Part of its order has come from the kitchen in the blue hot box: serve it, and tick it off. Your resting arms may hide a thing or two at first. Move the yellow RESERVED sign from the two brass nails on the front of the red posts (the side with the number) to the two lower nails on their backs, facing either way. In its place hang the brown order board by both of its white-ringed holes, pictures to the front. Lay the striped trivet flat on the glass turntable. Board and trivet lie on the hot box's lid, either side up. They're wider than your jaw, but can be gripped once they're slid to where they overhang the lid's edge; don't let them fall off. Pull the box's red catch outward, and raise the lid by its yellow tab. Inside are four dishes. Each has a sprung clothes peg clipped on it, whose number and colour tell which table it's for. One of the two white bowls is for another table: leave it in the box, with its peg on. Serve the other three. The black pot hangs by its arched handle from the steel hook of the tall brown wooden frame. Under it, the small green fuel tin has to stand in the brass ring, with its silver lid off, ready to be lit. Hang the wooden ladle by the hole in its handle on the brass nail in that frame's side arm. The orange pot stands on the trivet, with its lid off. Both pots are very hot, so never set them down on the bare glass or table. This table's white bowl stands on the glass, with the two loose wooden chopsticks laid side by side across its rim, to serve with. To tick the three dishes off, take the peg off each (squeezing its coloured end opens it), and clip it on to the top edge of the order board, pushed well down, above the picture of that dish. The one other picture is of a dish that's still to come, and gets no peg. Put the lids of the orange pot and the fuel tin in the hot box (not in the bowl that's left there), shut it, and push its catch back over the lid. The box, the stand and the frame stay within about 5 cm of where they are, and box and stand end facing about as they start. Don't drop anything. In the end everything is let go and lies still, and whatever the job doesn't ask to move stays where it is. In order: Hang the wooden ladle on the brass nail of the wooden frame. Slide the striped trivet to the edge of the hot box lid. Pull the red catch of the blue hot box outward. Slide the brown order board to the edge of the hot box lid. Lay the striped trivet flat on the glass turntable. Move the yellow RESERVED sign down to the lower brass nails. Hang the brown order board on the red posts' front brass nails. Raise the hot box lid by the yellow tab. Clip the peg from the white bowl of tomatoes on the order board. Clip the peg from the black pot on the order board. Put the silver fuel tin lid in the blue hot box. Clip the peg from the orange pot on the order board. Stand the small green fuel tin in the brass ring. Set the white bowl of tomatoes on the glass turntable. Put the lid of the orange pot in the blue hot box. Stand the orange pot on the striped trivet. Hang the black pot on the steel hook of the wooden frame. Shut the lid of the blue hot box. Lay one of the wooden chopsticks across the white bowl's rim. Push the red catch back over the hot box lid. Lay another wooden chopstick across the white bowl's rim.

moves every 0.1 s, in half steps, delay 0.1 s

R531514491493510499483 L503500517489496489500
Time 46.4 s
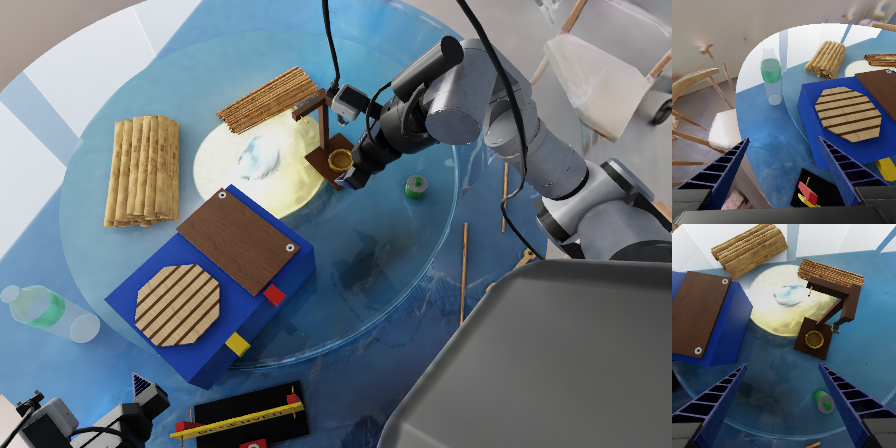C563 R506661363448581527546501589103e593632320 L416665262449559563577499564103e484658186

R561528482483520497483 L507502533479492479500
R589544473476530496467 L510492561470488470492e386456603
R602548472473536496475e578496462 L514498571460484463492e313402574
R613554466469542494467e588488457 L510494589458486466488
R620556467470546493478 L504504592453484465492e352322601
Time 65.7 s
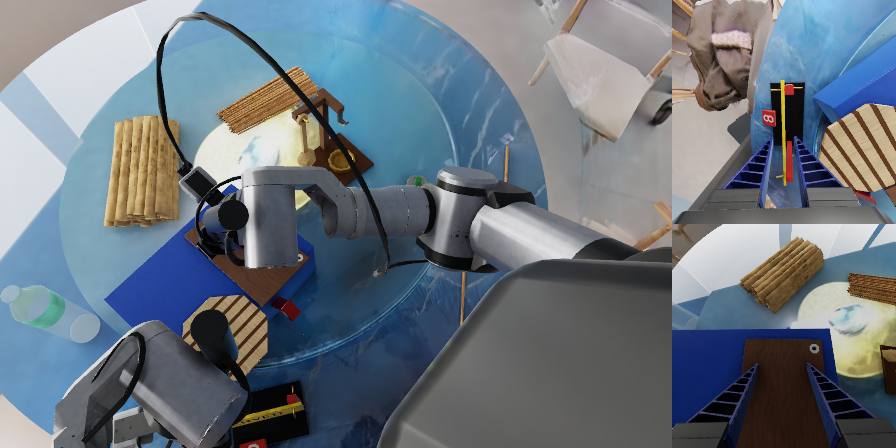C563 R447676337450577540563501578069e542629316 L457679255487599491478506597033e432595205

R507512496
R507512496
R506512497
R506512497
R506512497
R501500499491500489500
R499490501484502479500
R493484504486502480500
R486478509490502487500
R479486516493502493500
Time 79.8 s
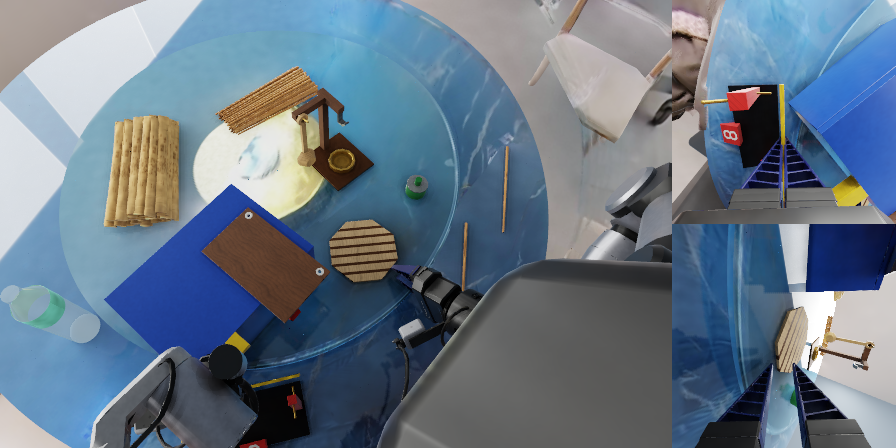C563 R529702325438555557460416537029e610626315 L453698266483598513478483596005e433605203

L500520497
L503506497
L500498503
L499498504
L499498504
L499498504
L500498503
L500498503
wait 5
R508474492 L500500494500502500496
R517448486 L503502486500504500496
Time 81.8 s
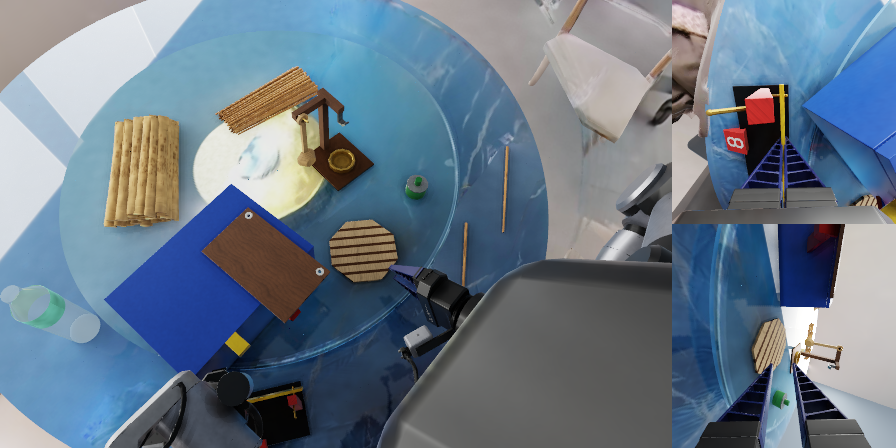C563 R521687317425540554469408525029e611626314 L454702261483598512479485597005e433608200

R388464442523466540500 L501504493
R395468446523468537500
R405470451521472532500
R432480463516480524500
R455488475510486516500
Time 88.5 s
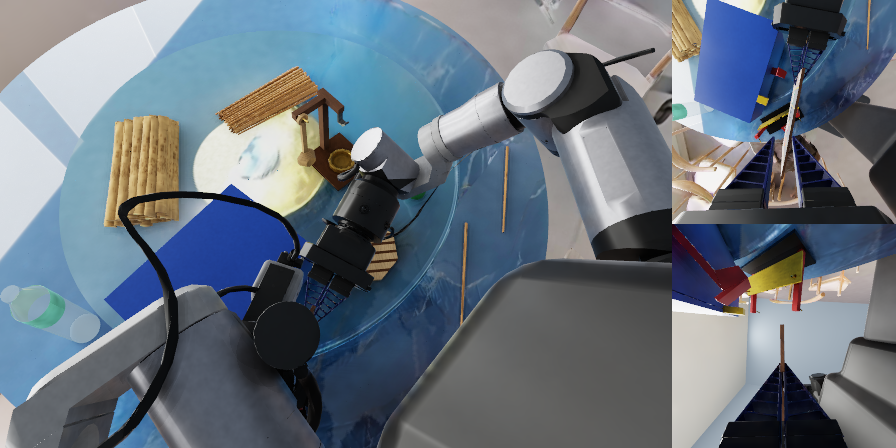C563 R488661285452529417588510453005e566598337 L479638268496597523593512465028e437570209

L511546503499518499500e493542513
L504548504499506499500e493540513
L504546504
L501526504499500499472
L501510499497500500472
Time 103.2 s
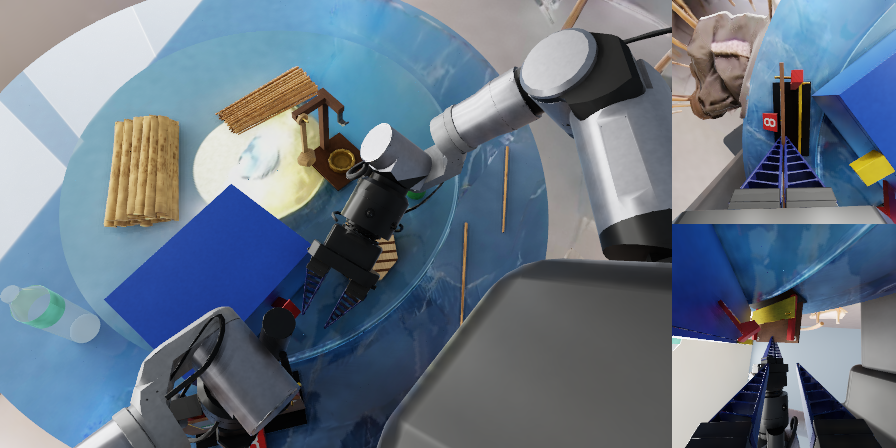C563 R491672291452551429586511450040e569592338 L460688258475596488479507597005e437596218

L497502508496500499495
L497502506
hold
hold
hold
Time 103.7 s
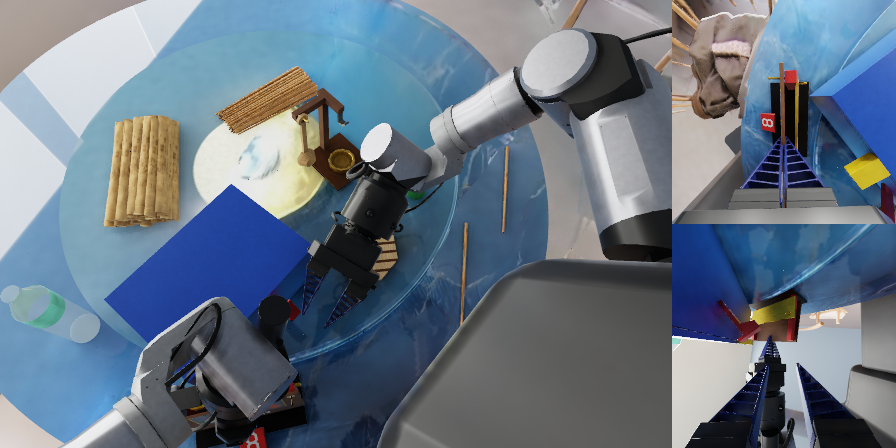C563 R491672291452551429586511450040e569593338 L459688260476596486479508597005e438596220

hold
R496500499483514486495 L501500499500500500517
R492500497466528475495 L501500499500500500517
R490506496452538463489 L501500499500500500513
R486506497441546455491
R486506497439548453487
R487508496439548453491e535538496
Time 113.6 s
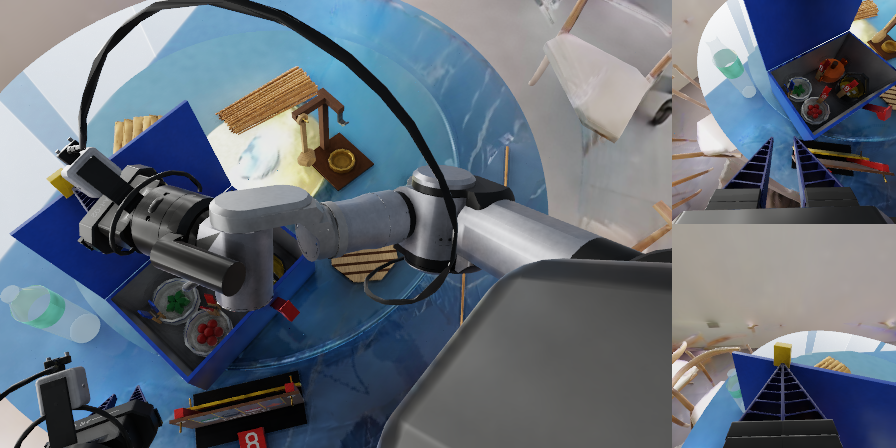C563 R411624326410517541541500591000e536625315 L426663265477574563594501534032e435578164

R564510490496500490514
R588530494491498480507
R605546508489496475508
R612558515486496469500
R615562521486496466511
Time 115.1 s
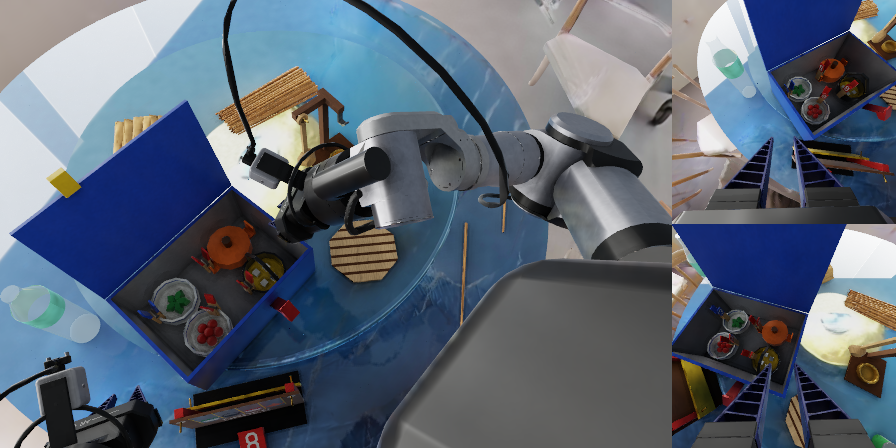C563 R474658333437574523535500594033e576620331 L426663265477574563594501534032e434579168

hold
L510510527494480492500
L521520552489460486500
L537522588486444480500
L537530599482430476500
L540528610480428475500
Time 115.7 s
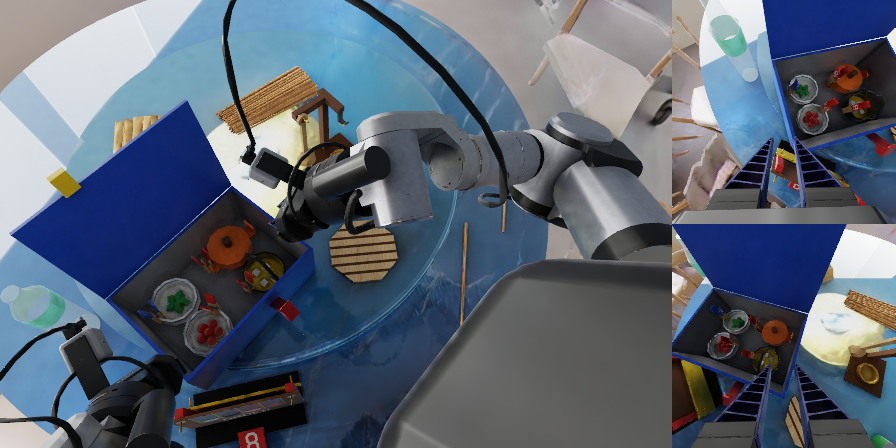C563 R474658333437574523535500594033e576620331 L433670278468585541572494570032e433586193

L536530609480426475500e554554687
L530526600482432479500e572554660
L530528586483436477500
L517518562489452483500
L509510542493466490500
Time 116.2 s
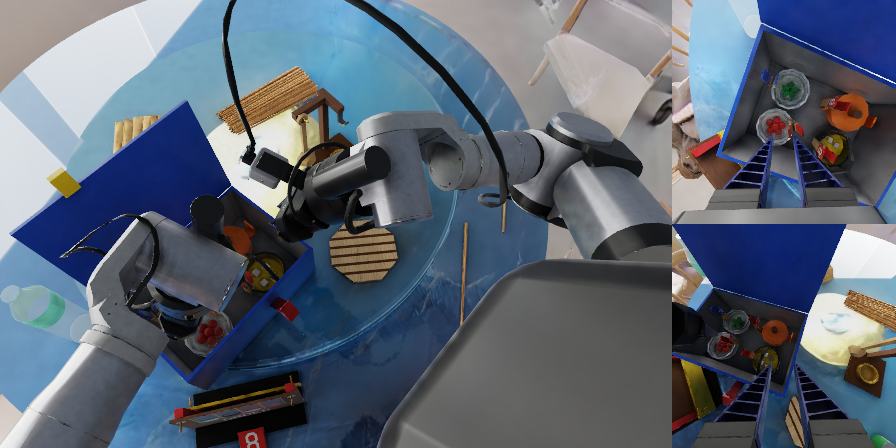C563 R474658333437574523535500594033e576620331 L442678301473596507522499597032e446597231

L500504520496482496500
L500498508
L499496501
L503496503
L503496503
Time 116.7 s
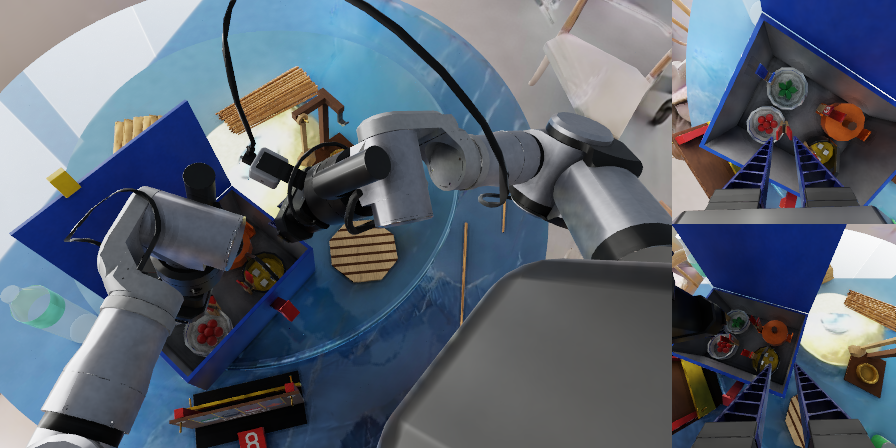C563 R474658333437574523535500594033e576620331 L442679303474597503514501599032e453599238

L503496503
L503498503
L503498503
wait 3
L500518503501500501500
L499540501500500503500
L497548494
L497542494497500503500
L496524496500500503475
L497510497499500501475
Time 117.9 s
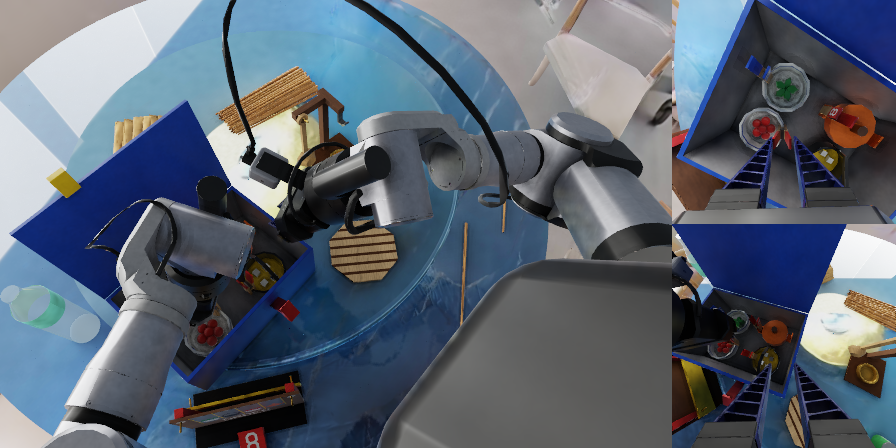C563 R474658333437574523535500594033e576620331 L443687304473596504515500599021e454602239

L497502497499500501487
L499504496500500500493
L499504496500500500493
L497504497499500499493
L499476496
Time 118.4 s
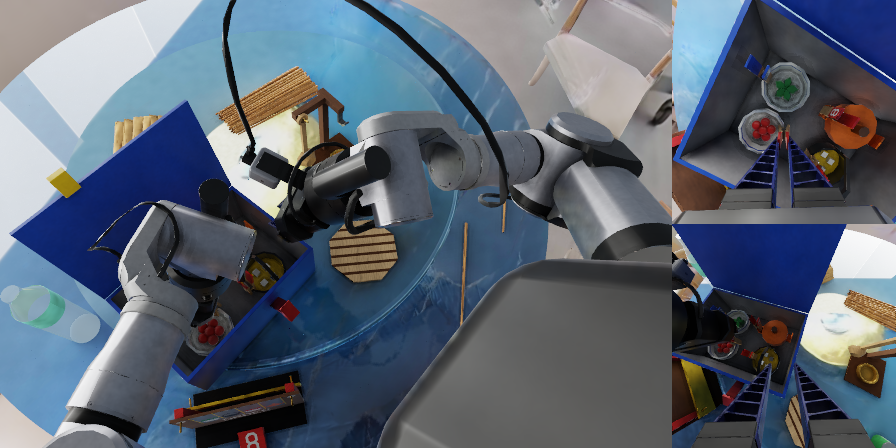C563 R474658333437574523535500594033e576620331 L442687304473596504515500599015e454601239

L499450496
L499414501
L501396501
L508408486501496501490
L517430469501492501490
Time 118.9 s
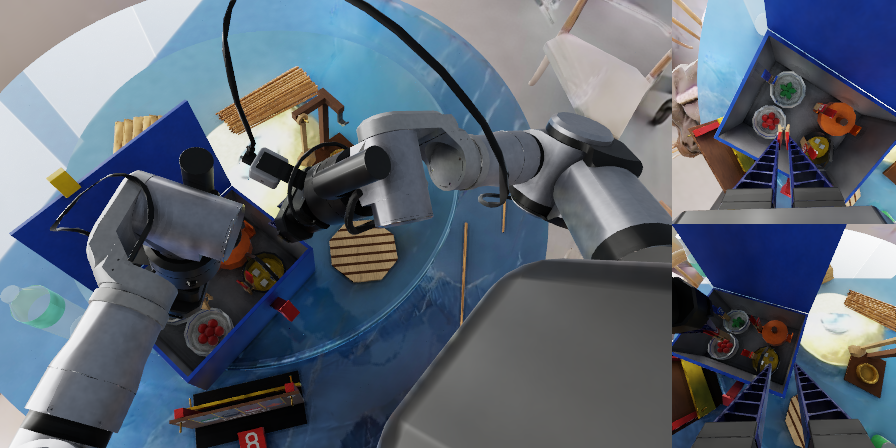C563 R474658333437574523535500594033e576620331 L443667302473596503512501599015e450593235

L534464435503486500490
L547484411504480499490
L558500388501480499490
L561502385503478500490
L558504394501480499490
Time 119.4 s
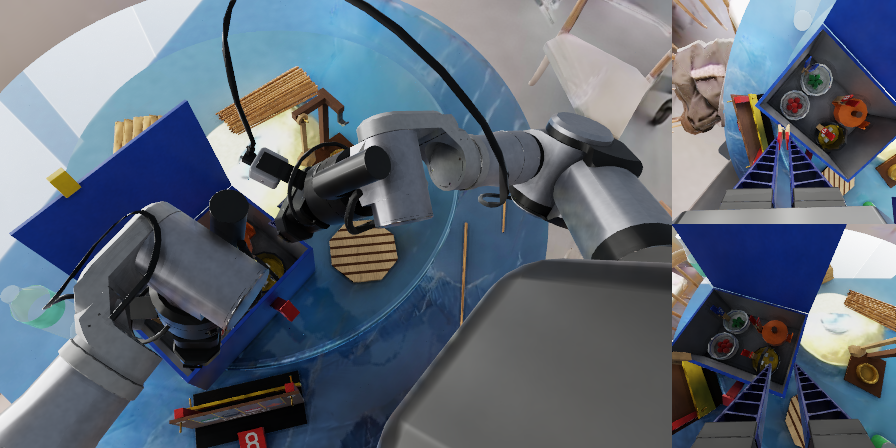C563 R474658333437574523535500594033e576620331 L453662282472596500493498600015e441589225

L552502402501482499490
L538502428501488499490e486476469
L525502449501494499490e493470479
L511506469501494501490
L508516480
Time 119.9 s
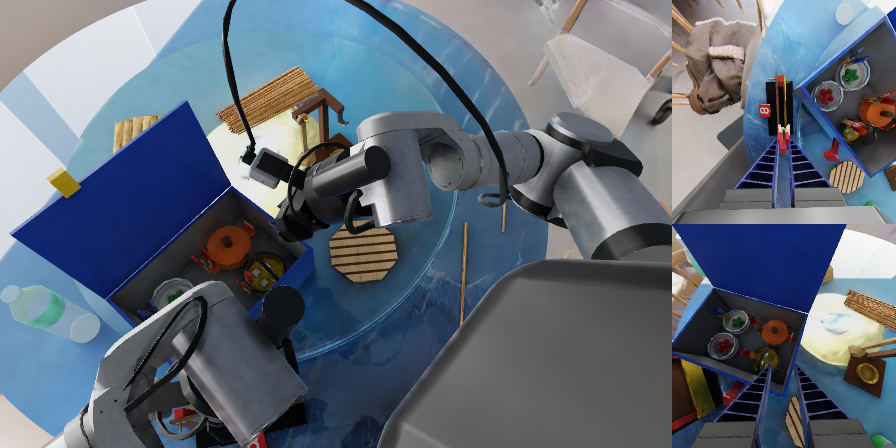C563 R474658333437574523535500594033e576620331 L463662262474596498479496598015e436585216

L504526490
L501532493e501496501
L501522496e503490503
L496506499
hold
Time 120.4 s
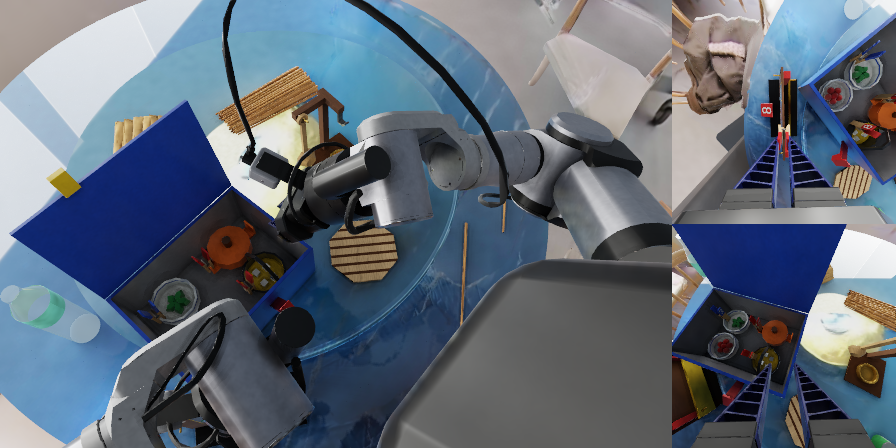C563 R474658333437574523535500594033e576620331 L464667261474596498479496598015e436585216

hold
L497508500497498500490
L497516500496498499490
L500520500
L499522499
L500522497
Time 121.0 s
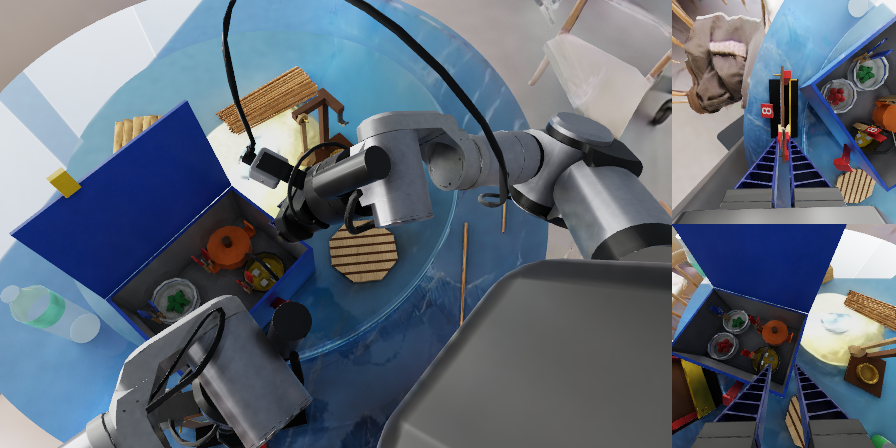C563 R474658333437574523535500594033e576620331 L464670261474597497478498598015e437587217

L500524497e503502506
L501522499e503502506
L497518500
L499512499
L500508497
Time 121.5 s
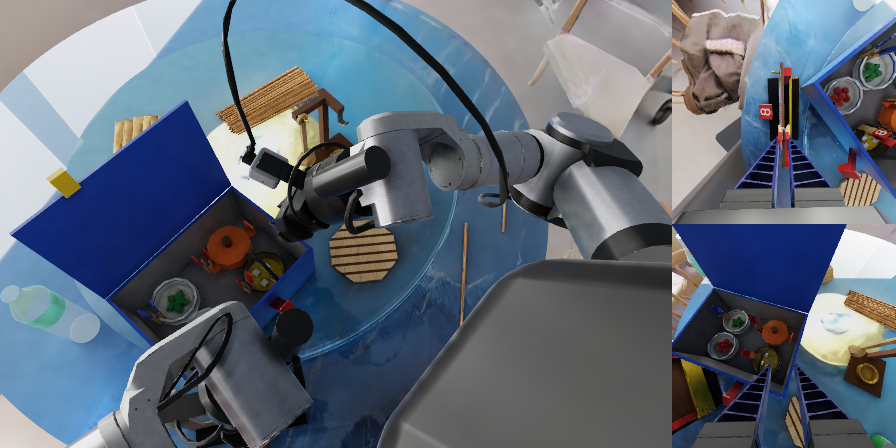C563 R474658333437574523535500594033e576620331 L464674261474597497478497598015e437588217

L500506497
L500506497
L500506497
L500506497
L501506496
L501506496
R525512514499496496500 L500502497
R551522531499492493500 L500498497
R579534554500490489500 L500498497497500500519
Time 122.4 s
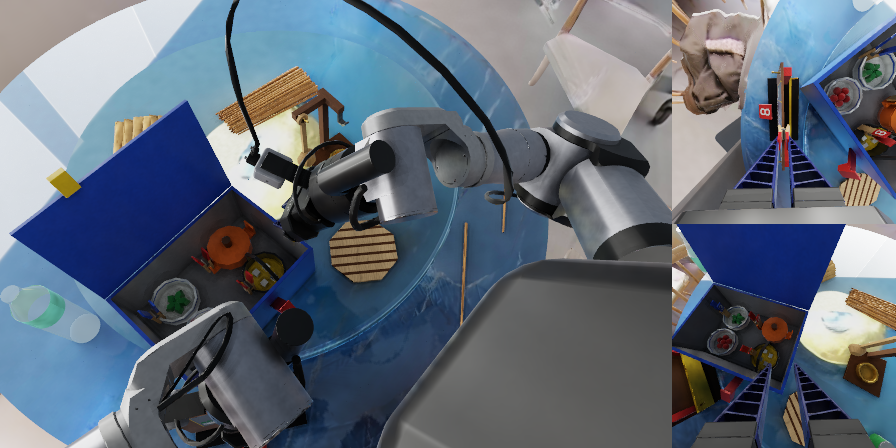C563 R477659334438575521532500595033e580619331 L464674261474597497478497598015e437588217

R598542561499486487500 L500498497499500501519
R606546569497488486500 L500500500500500500513
R606546569499488484500
R606546569500488486500
R606546569497488486500
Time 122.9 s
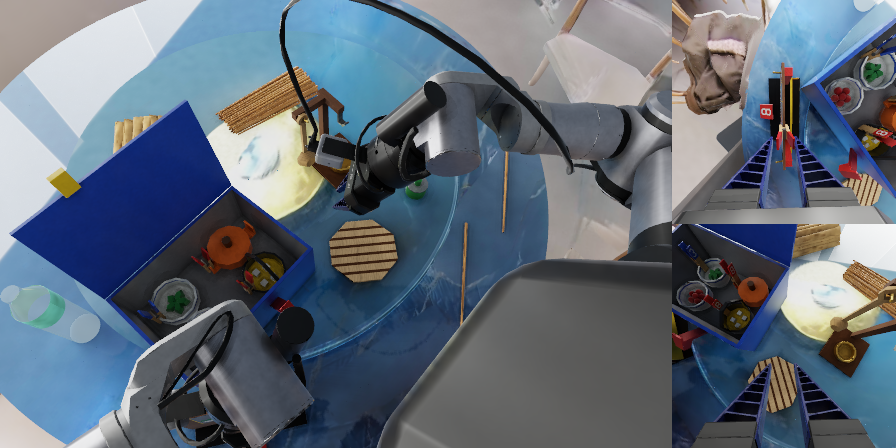C563 R505671350446583510515498599033e602609329 L464674261474596496478498598033e437587217

R606548569497490486500e540482483 L501476499
R606546572500490486500e530494484 L503452500
R608546568497488486500 L500452517503506500500
R609544569497488486500 L499464524503512500500
R598540563499492487500 L494476551504522501500
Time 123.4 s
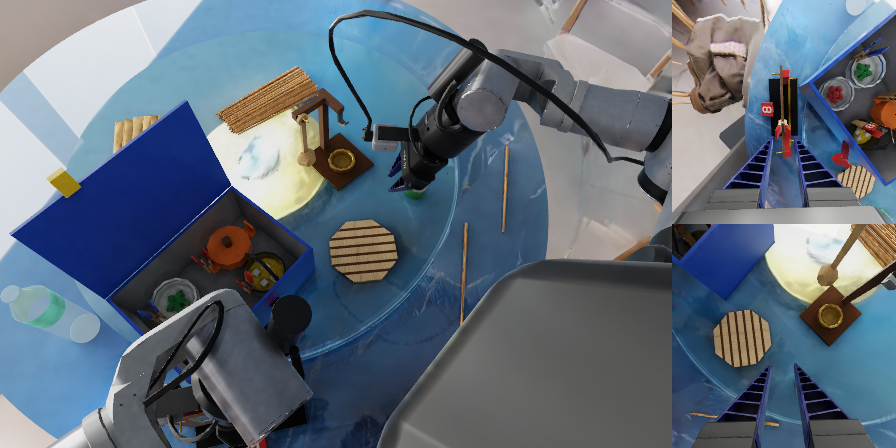C563 R532683367456590501500499600033e609605326 L464666263475597497482498598033e438584219

R586536555499492487500 L490486578504532501500
R562528537499494490500 L487508609506546503500
R541518527499498493500 L483526627506556506500
R517508511 L483542624504558513500
R504504504 L482548623503558517500
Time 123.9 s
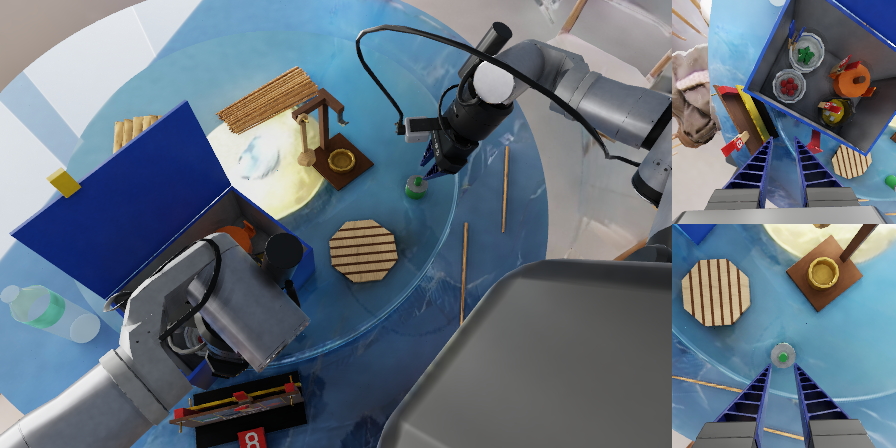C563 R546689375463593498495500600033e609606326 L462668287473596512523495597033e443586227

L485544612501552518500
L483538602501546518500
L486528574500534514500
L489518548501522510500e523526520
L493508524501510504500e508518506
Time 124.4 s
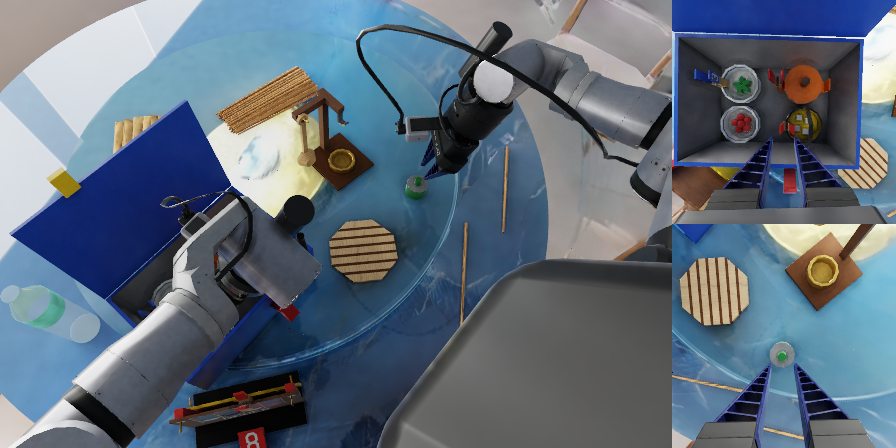C563 R546689375463593498495500600033e608606326 L459677313468591526562500578033e453593239

L503504506
hold
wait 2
R496520499 L500522500501502501500
R490540499 L499542501
R489546497 L497548497
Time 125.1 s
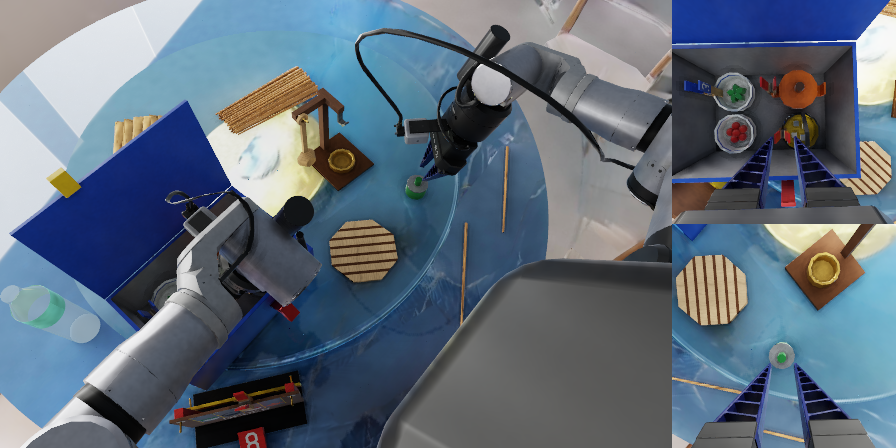C563 R545694375463593498495500600033e607608326 L458682315468590528565500576033e455596240

R489538500 L496540499501502501500
R493520501500500503467 L496522499501502501474
R496506501500500503467 L499508496499500501474
R500498503500502500481 L500500500500500500486
R500500500500502500488 L501500501500500500493
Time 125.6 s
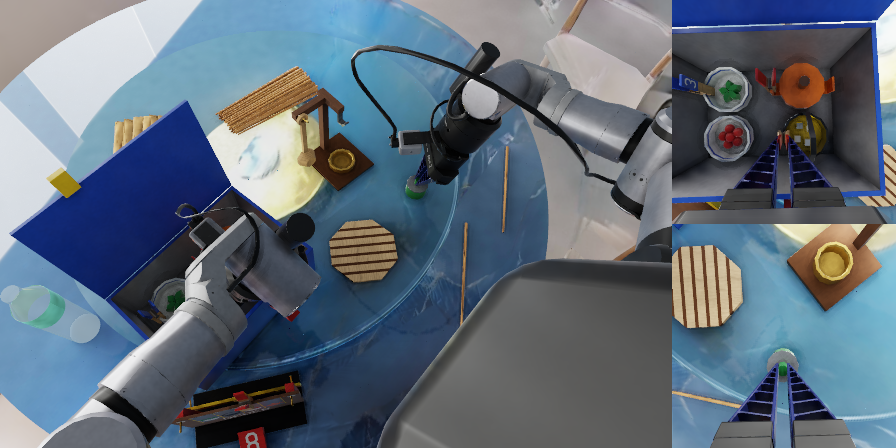C563 R544698375462593498495500600013e605612326 L458687315467590529565500576015e455600240

R500500500500500500488 L500502500500500500493
R500500500500500500488 L501502499500500500493
hold
hold
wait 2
R499480499 L500476500
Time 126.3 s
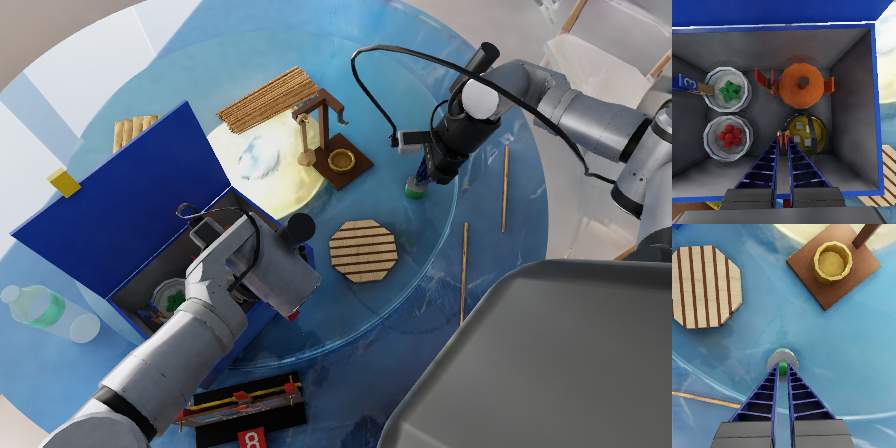C563 R544698375462593498495500600013e605612326 L458687315467590529565500576015e455598240

R499462499 L500452500
R487460496 L499414504
R476470487 L500396503
R448470470 L496404493501496499490e483466486
R424468458 L494424477503488497490e479478479
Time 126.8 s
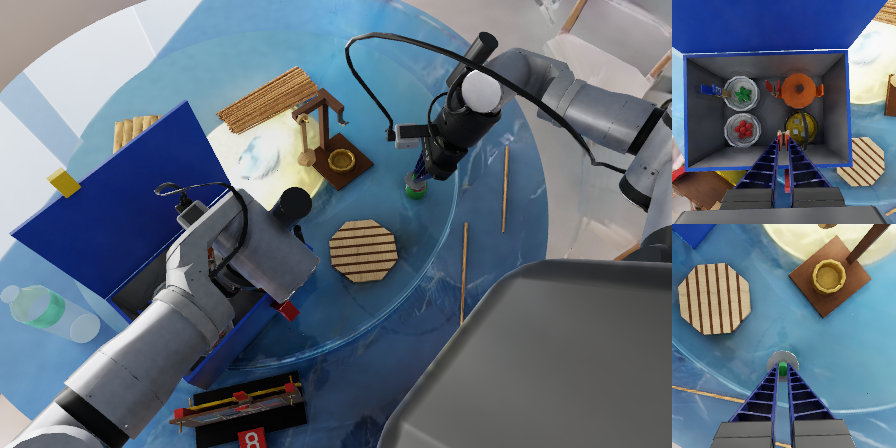C563 R540691373463593498496501600013e605609327 L458670314467590528564500576015e452591238

R404464441 L491458443503474494490
R394462434 L490480417503466492490
R390460432 L489494393500456492490
R390462435 L488498381499448493490
R390462435e426528514 L493496377497444497490
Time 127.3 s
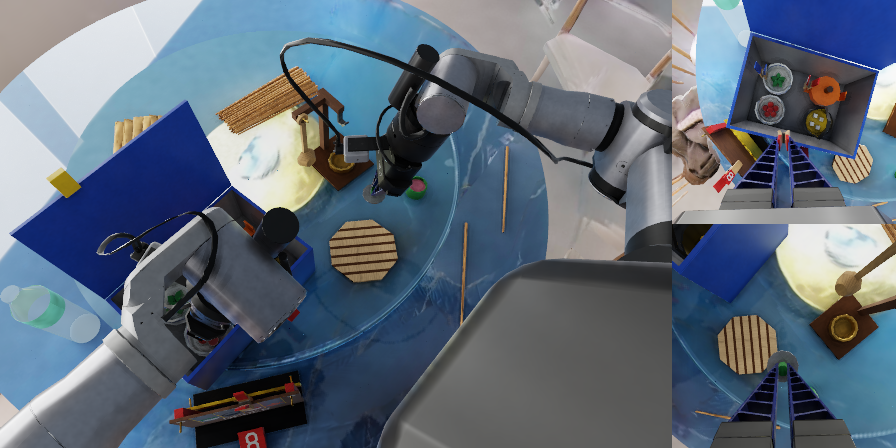C563 R515683358463593498497500600013e596610331 L455663293465592518536495593015e443587228

R391460434 L494496376496440501490
R391458434 L498494391496448504490
R391458437 L500494404494454506490
R392462435 L503496432497468506490
R394464437 L504500456500480506490e500466494
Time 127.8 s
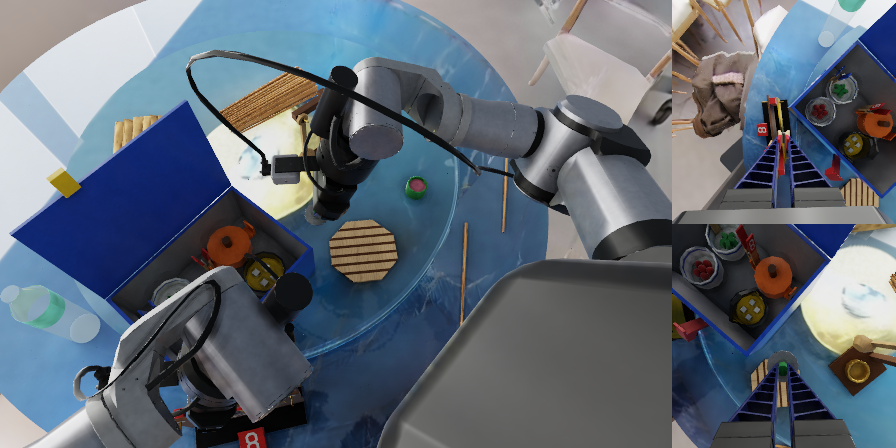C563 R484672339463593498496500600013e570615332 L454662263459591495485499599015e438586219

R391478437 L503508472500488503490e504460499
R390492435 L497510483501494504490
R395518435 L499520490
R398534441 L499526499
R411544448 L500518500e508482508
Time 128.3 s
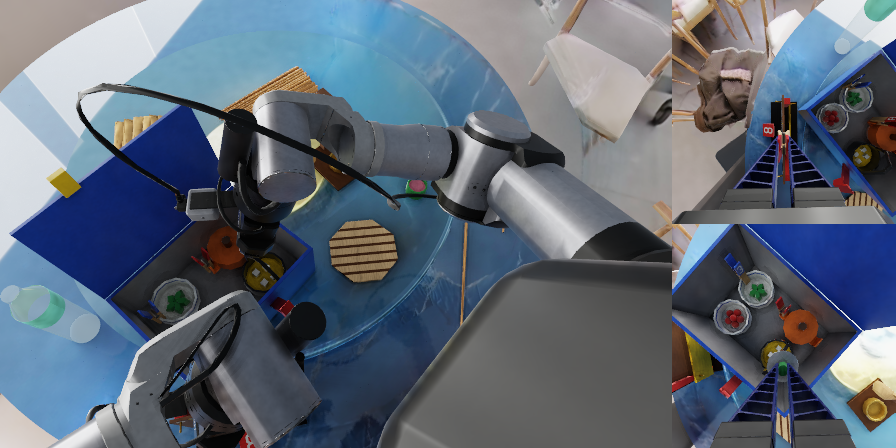C563 R459672324462593498495500600013e546616327 L455666259458591493479498598015e438582219

R424542455 L499504501e508470508
R446534469 L493494504
R463522480 L496498501
R483510494 L496498501
R494502497 L497498503e503488503
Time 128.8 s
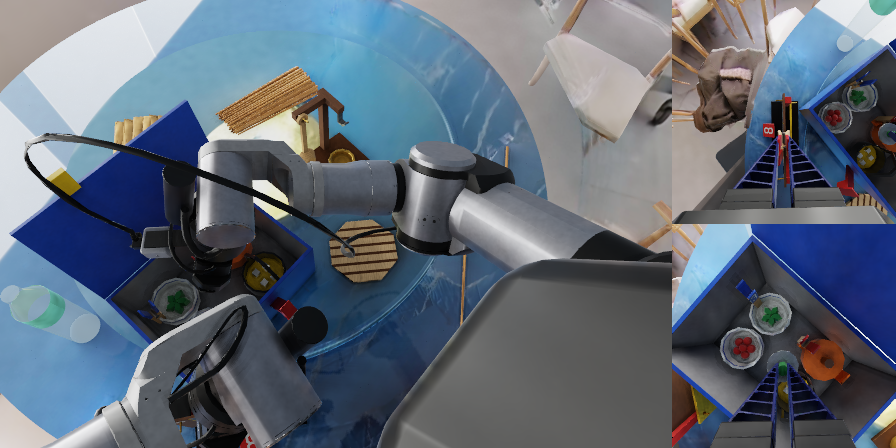C563 R444680315463593498495500600013e531617317 L455667259458591493479498598015e439580220

L497498503e503488503
L496496501
L497496503
L497496503
L497498503
hold
L497498503
L497498503
L497498503
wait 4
R500534500 L500508500
R500568500 L499518501503498500490
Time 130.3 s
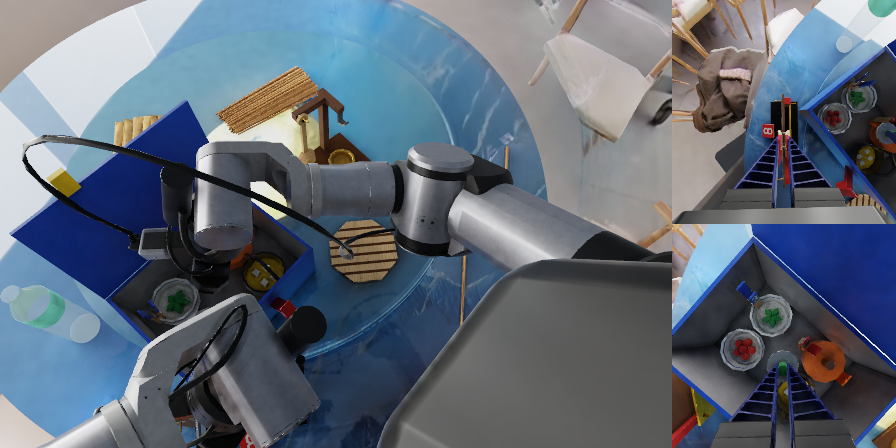C563 R443681315462592498495500600013e531618316 L454667259458590493479498598015e439579220

R508594500 L501526499
R506596503 L501526496
R507576501 L503524497
R506552500 L503524497
R503524500500500500514 L503516497
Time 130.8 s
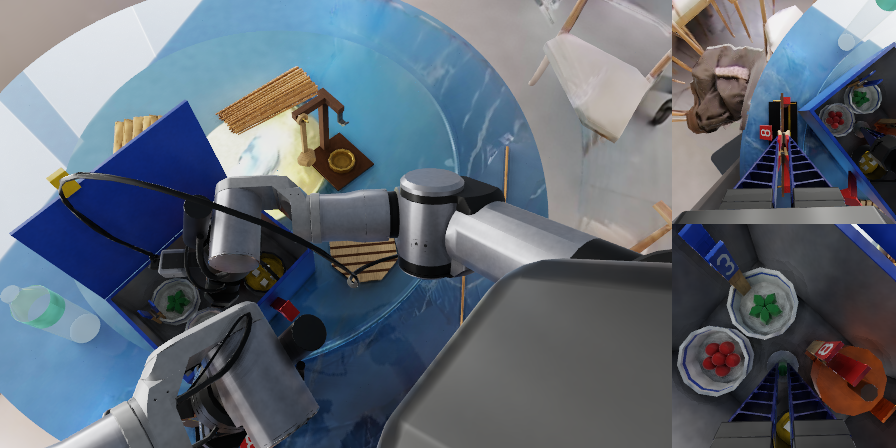C563 R443701315462592498495500600013e530624311 L454673259458591494478496597015e439582221

R504510501500500500511 L503506497
R501502501500500500509
hold
hold
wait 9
R508474500 L500500500500500500519
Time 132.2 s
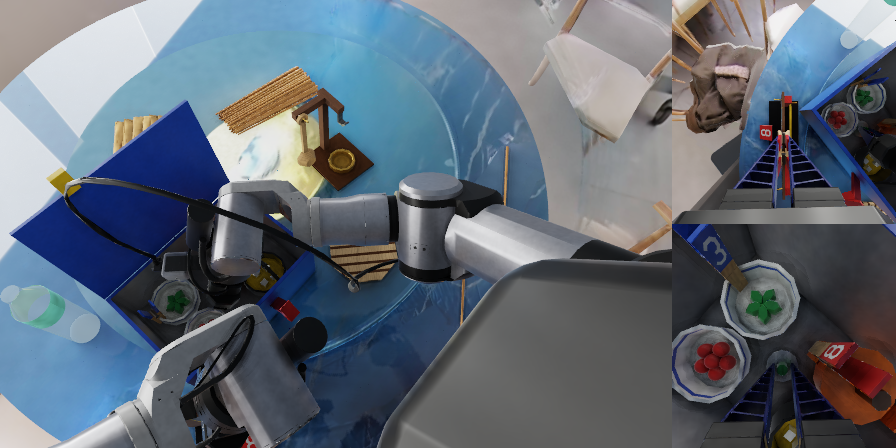C563 R443702315462592498495500600024e533625313 L454674259458591494478497597015e439583221

R514446503 L500500500500500500519
R521416518501500513500 L500500500500500500513
R530398532501498524500
R552402547504502533508
R562406551506508540508
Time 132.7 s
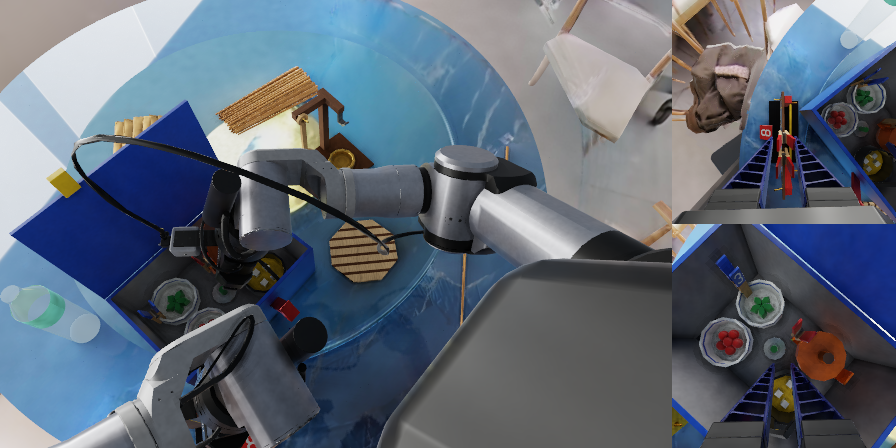C563 R451682322450586500497498600027e549625321 L454674259458591494478497597033e439582221

R585438554513526538513 L501478501
R599462554516540535509 L504454501
R610484542517544531514 L500452514499506501500e507462501
R613488548518550530510 L497464523497508500500e510468507
R615496544516548530513 L486480548494516497500
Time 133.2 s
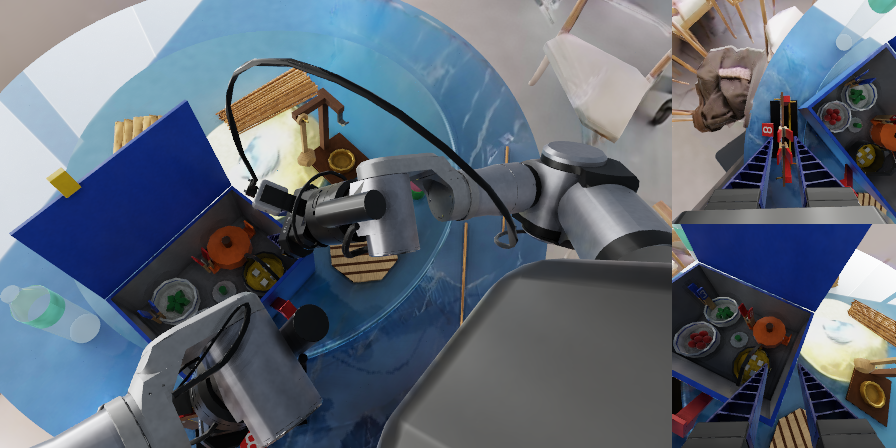C563 R477672338432564536536486592048e585630322 L455666261459591493480499598033e441578222

R619502548514548528508e617544414 L477490568489524494500
R617514546510542524509e609532405 L469502599493534501500
R616522545507538521506 L463514625501544507500
R617532549506532517506 L461524630504548510500
R615540546503528514500 L458528627507548513500
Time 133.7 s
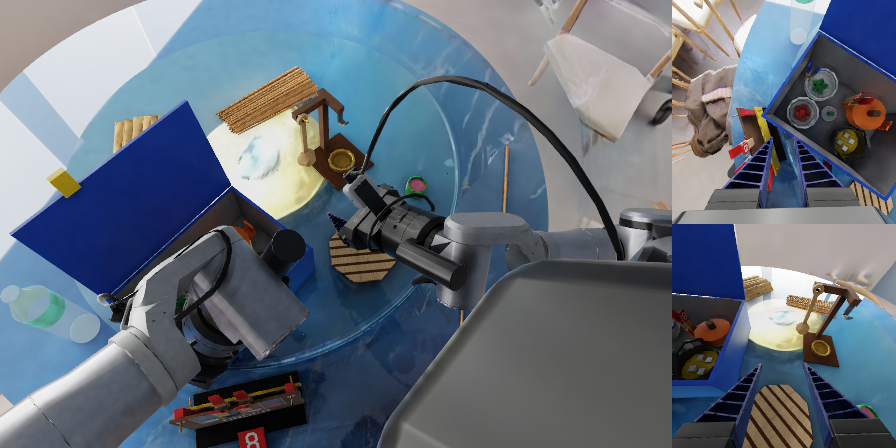C563 R506675351439544566569489571062e612637301 L448668288456590505518503598033e447581231

R615550549501522510500 L461530625510548513500
R612556546497516508500 L459530623510548513500e521554527
R615558549499516507500 L462528612507544513500e521556524
R613556548499516507500e528496426 L469528602506538508500
R605552542497514506500 L476518575506528506500
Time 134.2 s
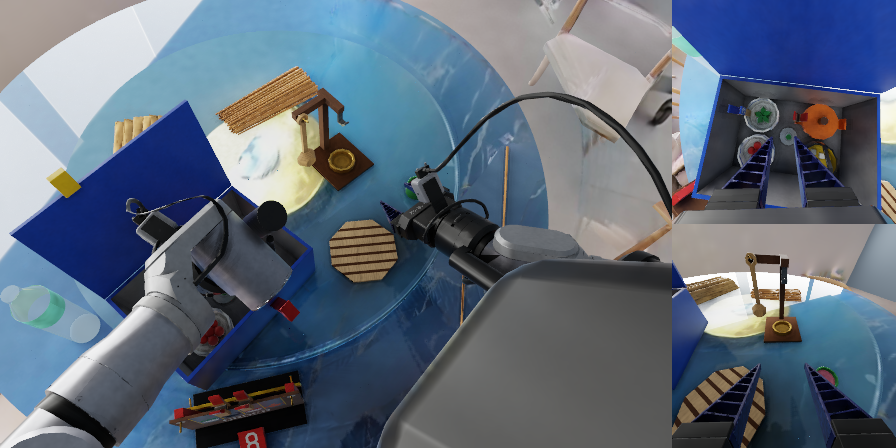C563 R534689363446539575580497560063e625633284 L440675319456584532559500581033e452591238

R592544541499512504500 L477510548504516507500
R567532530500508503500 L486506523501508504500
R547522521500506503500 L494502506
R523508511 L496500499
R510502504
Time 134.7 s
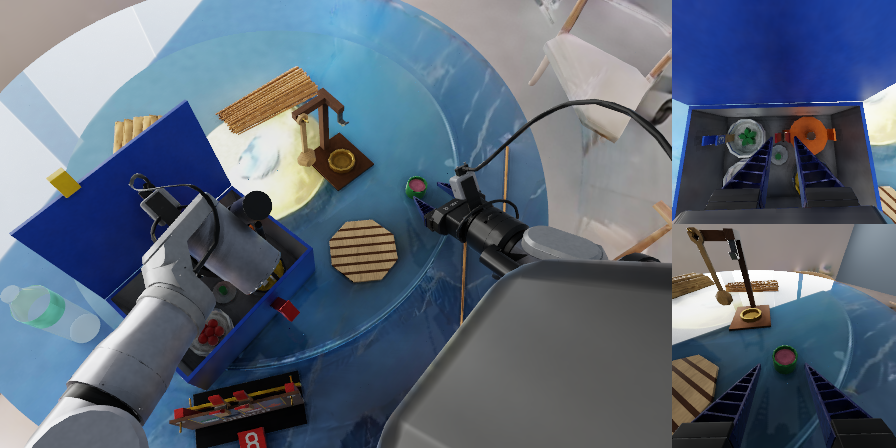C563 R549696370450538578584500554063e626635275 L437677326456582537565500576033e455595241

hold
hold
R487512518 L496520501
R476526535 L493540501
R470528538 L494544500
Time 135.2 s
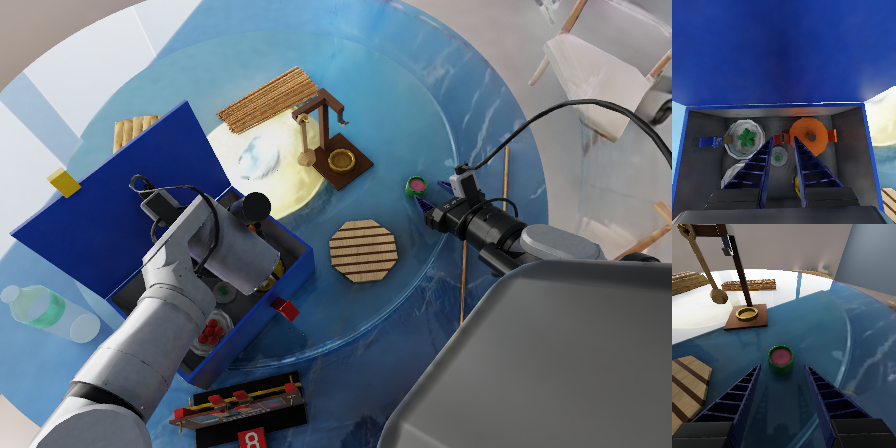C563 R548698372450538578584500554063e624636276 L437679326456582537565500576033e456596241

R476528533 L493538501501498501500
R484516518500500500460 L496520501501498501474
R493504504500500500460 L499508499499500501474
R499500499500500500460 L499498501500500500486
R500500500500500500460 L501500501500500500493
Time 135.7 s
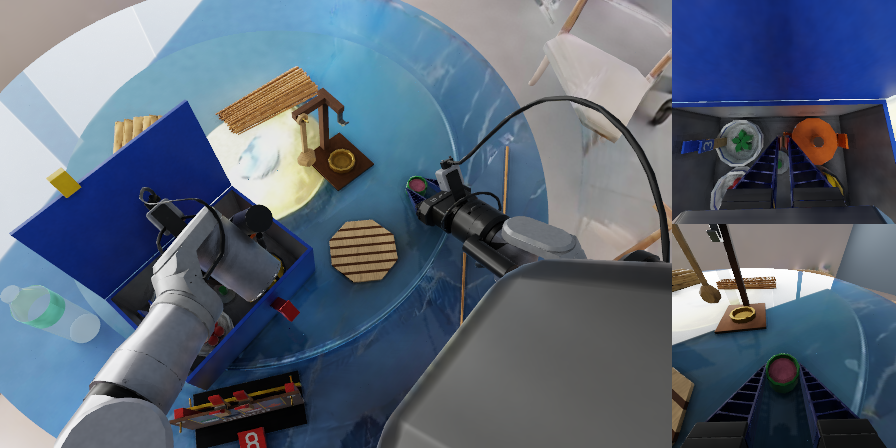C563 R544702377450537578584500554045e619641280 L436685326455582537564500577015e458600242

R500500500500500500460 L501500501500500500493
R500500500500500500460 L501500501500500500493
hold
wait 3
R500476500 L503474500
R500452500 L503448500
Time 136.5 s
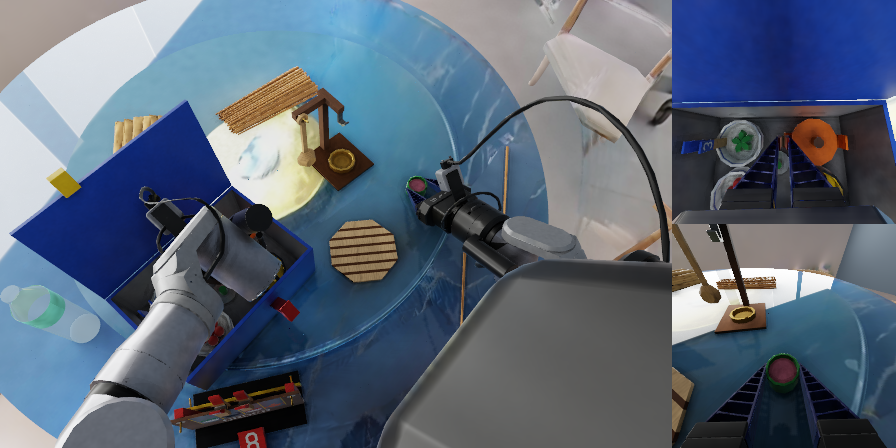C563 R544702377450538578584500554045e620640281 L436685326456582537564500577015e457599242

R486448503 L497412503
R475458503500496500490 L499396501
R451472510499494499490 L508406492501494499490e482460484
R432482517499492499490 L520428477501488496490e484472484
R401488523497488500490 L541464450499478490490
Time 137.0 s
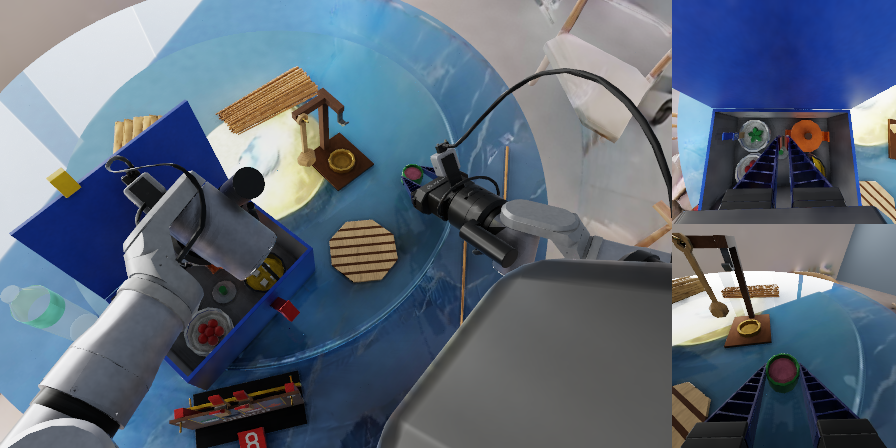C563 R538692379449539577583500556045e622633291 L437665324455582535561500579015e453589239

R387492531497486497490 L551484429499468487490
R381490537499484496490 L565498409499462487490
R387494540497486497490 L569500399497456489490
R411508547496492496490e421506560 L573498395496456493490e494506494
R432520554494496494490e422506547 L569492397499456499490e499504499
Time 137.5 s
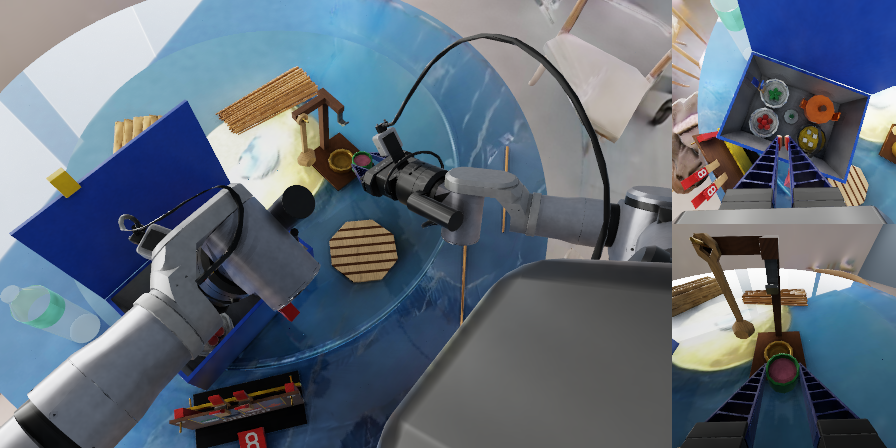C563 R509692389441544568576500565045e605633312 L454662299454588514524497597015e451586236

R455520545496500496490 L569496394499456501490
R469512534 L566494391497458506490
R483508514 L552494400499464510490
R494502503 L541498408500470514490e520482517
L528502429499480513490e523472517
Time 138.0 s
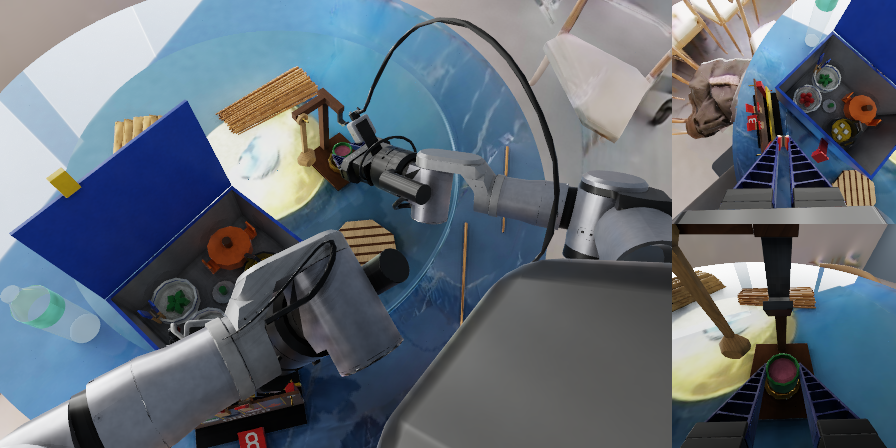C563 R502696396443546567576500565045e594634318 L468661273449586496487498599015e452586238

L515500450500490511490
L507508470500492508490
L504514482499496504490
L500524492e514476508
L499530496e517470508
